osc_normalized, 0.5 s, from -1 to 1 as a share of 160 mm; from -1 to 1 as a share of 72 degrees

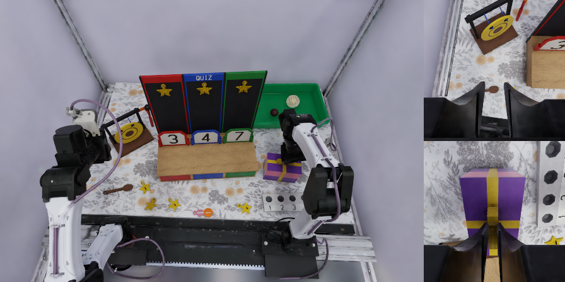R 293 -307 121, -3 -37 -93, -100 9 0, 13. L 226 338 304, 81 12 -58, 14 -99 -1, 28. Camera -148 -20 999, 51 1 -86, 4 -100 1

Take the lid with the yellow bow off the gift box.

[-0.003, -0.007, 0.263, -0.003, -0.002, 0.007, 1.00, 0.000, 0.000, 0.000, 0.000, 0.000, 0.000, 0.33]
